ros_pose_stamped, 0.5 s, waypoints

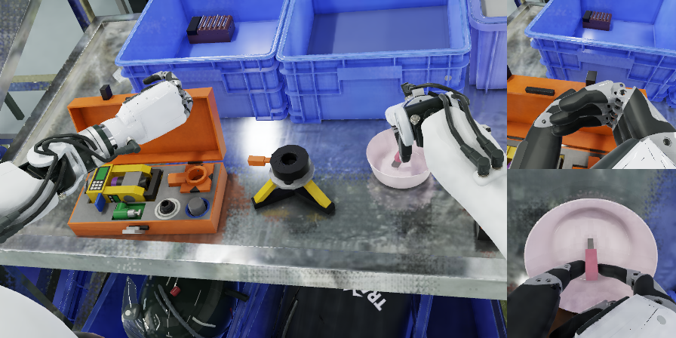R 637 -237 38, 0 -3 -100, 99 10 0, 10, tips 14 107 190, 12 149 198, -3 112 149, -21 118 147, -39 122 154. L 680 149 180, 82 11 -56, 13 -99 -1, 33, tips 74 106 181, 67 165 186, 66 116 142, 83 113 134, 100 129 128. Camera 3 -176 721, 66 21 -72, 10 -98 -19
right_pose: {position: {x: 0.6372, y: -0.2366, z: 0.0383}, orientation: {x: 0.670, y: 0.742, z: -0.010, w: 0.011}}
right_gripper: {position: 0.0097}
right_thumb: {thumb_x: 0.0137, thumb_y: 0.1072, thumb_z: 0.1895}
right_index: {index_x: 0.0115, index_y: 0.1490, index_z: 0.1977}
right_middle: {middle_x: -0.0032, middle_y: 0.1125, middle_z: 0.1486}
right_ring: {ring_x: -0.0208, ring_y: 0.1176, ring_z: 0.1468}
right_little: {little_x: -0.0395, little_y: 0.1223, little_z: 0.1536}
left_pose: {position: {x: 0.6798, y: 0.1492, z: 0.1797}, orientation: {x: -0.881, y: -0.054, z: -0.469, w: 0.033}}
left_gripper: {position: 0.0331}
left_thumb: {thumb_x: 0.0741, thumb_y: 0.1059, thumb_z: 0.1811}
left_index: {index_x: 0.0667, index_y: 0.1648, index_z: 0.1862}
left_middle: {middle_x: 0.0658, middle_y: 0.1163, middle_z: 0.1424}
left_ring: {ring_x: 0.0829, ring_y: 0.1132, ring_z: 0.1339}
left_little: {little_x: 0.0996, little_y: 0.1292, little_z: 0.1275}

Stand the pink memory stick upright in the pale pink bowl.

right_pose: {position: {x: 0.6376, y: -0.2406, z: 0.0443}, orientation: {x: 0.673, y: 0.739, z: -0.010, w: 0.011}}
right_gripper: {position: 0.0000}
left_pose: {position: {x: 0.6804, y: 0.1487, z: 0.1795}, orientation: {x: -0.881, y: -0.056, z: -0.469, w: 0.031}}
left_gripper: {position: 0.0293}
left_thumb: {thumb_x: 0.0741, thumb_y: 0.1057, thumb_z: 0.1812}
left_index: {index_x: 0.0667, index_y: 0.1649, index_z: 0.1863}
